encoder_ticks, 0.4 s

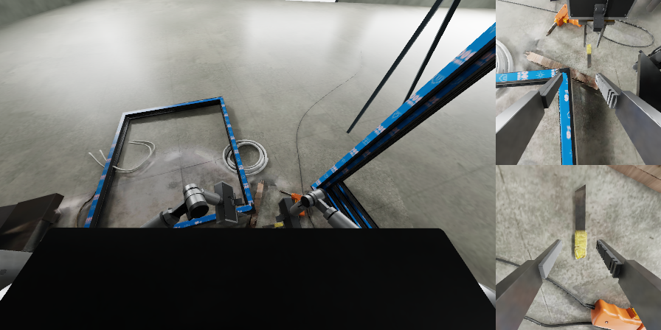R joints 120 -80 -135 -56 41 70 -73, 370 -177 45, -3 20 -98, 99 16 0, 48. L joints -90 -93 145 -102 -12 76 26, 389 16 221, 9 -53 -84, -99 -17 -1, 47. Torso joints 112. Base. Camera 144 0 946, 57 0 -82, 0 -100 0
3415,1143,509,1415,2511,2846,1215,48,1022,987,3701,885,1914,2907,2338,47,112,0,0,2048

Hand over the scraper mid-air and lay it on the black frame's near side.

3417,1135,505,1440,2511,2829,1206,48,1022,987,3701,885,1914,2907,2338,46,112,0,0,2048
